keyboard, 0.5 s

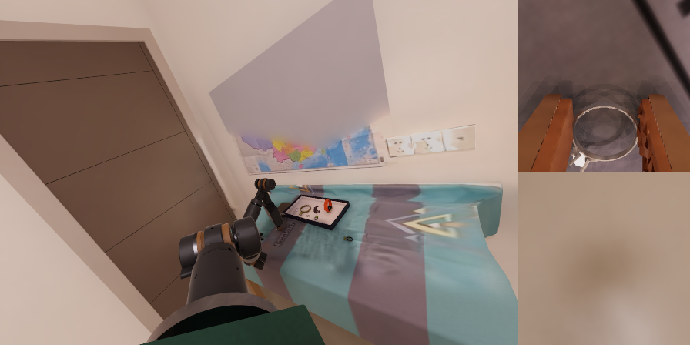R 420 861 -364, 52 84 14, 23 2 -97, 72. L -127 594 793, 0 100 0, 31 0 -95, 18. Base. Head 77 37. Camera 609, -13 31 94, 92 38 0

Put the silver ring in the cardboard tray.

L> d1 r38 w1 x8
